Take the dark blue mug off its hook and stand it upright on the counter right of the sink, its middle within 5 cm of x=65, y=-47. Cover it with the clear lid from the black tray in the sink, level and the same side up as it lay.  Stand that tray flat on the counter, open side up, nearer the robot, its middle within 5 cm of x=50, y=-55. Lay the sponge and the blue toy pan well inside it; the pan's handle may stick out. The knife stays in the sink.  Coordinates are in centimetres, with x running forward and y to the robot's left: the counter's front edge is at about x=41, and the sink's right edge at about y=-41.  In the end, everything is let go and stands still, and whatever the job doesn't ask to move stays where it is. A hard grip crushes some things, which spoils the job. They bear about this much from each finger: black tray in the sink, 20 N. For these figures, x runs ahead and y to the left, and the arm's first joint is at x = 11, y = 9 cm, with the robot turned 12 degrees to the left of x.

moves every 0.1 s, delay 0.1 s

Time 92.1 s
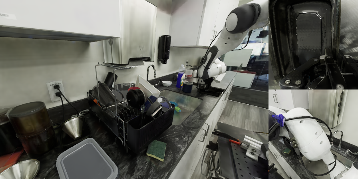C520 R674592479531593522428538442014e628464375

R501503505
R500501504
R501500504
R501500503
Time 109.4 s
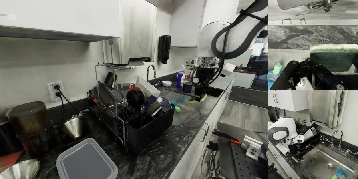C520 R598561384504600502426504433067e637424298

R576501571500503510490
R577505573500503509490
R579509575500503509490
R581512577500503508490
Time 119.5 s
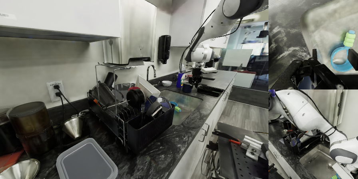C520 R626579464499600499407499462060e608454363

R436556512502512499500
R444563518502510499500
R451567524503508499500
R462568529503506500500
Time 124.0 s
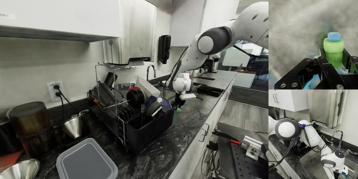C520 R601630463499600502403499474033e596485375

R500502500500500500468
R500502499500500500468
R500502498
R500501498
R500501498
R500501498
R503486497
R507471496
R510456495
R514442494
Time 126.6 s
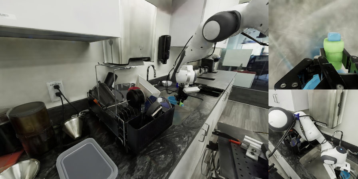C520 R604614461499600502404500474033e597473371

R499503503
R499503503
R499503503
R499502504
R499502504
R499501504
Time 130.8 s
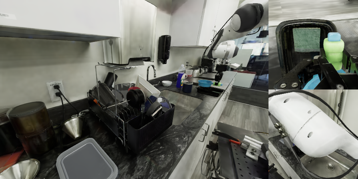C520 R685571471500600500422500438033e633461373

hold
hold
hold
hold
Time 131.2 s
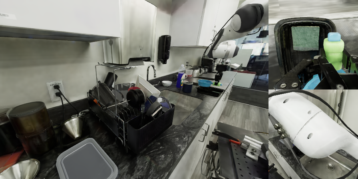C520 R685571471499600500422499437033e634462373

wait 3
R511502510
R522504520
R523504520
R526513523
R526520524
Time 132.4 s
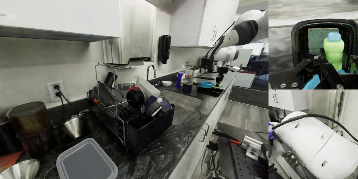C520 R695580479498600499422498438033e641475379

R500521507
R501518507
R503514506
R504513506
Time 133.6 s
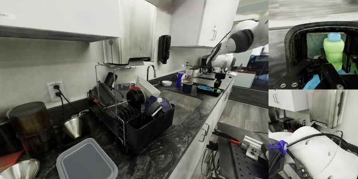C520 R694591479498600498422497437033e643482381

R503503505
R503503505
R503503505
R503503505
R502503504
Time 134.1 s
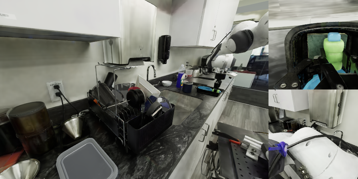C520 R695591480498600499422498437033e643482382

R501502503
R501502501
R500502500
R500502500
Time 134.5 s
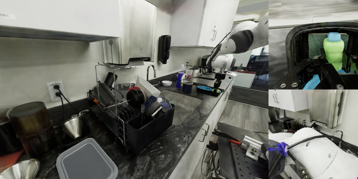C520 R695591481499600500422499437033e643483382

R500502499
R500502499
R500502499
R500502499
R500502499
R500502499
R500502499
R500502499499500500523
R500502499499500500523
R500502499499500500523
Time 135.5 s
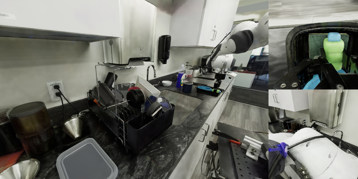C520 R695593480499600499422499437045e643483382

R500499500500500499515
R500493503501500499506
R500490503
R499491502
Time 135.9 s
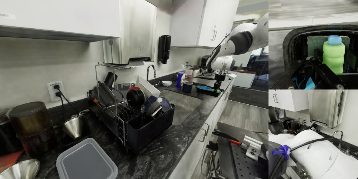C520 R695594481500600500423500437056e643484382

R499493499
R500495497
R500496496
R500498496
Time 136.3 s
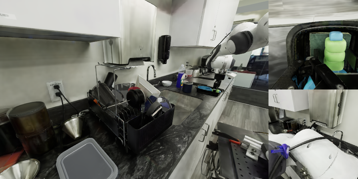C520 R695592482500600501423500437056e643483382

R499499495
R499493495
R499485495
R497471496
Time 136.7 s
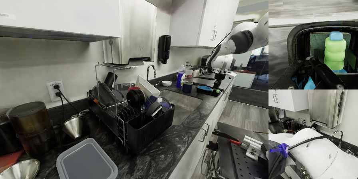C520 R696591482500600501422501437056e643482381

R494459496
R481452498
R470450500
R458452503
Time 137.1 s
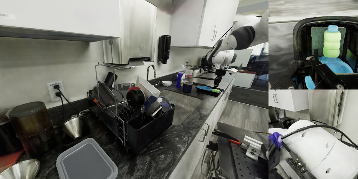C520 R693578483499600502423501437056e640477380

R452456504
R453462504497500499500
R458467503497501499500
R469475501497501499500
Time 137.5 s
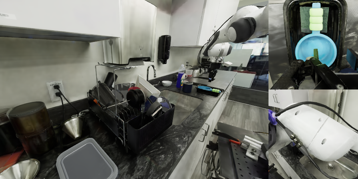C520 R678565487499600502423500436056e635470378

R478481499
R490489498
R497495497
R501498496
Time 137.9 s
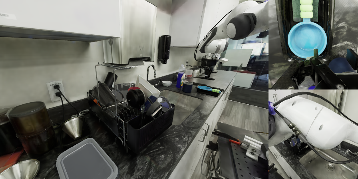C520 R672561488498600501423500436056e632468376

R502500497
R501500497
R501500497
hold
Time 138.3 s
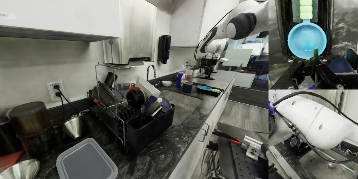C520 R673561487499600500423499437056e632468376

hold
hold
hold
R500499502
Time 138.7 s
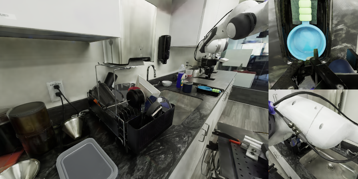C520 R672561486499600499422499437056e632468376

R501499502
hold
hold
hold
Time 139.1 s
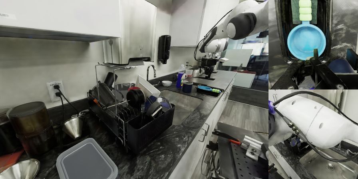C520 R673560487500600499422499437056e632468377

hold
hold
hold
hold
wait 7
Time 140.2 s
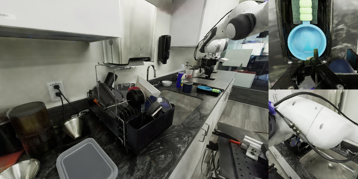C520 R673561487500600499423500437056e632468377

hold
hold
hold
hold
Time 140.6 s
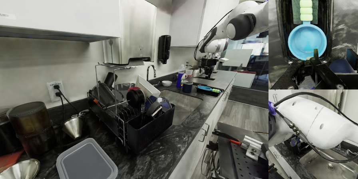C520 R673561487500600499423500437056e632468377

done
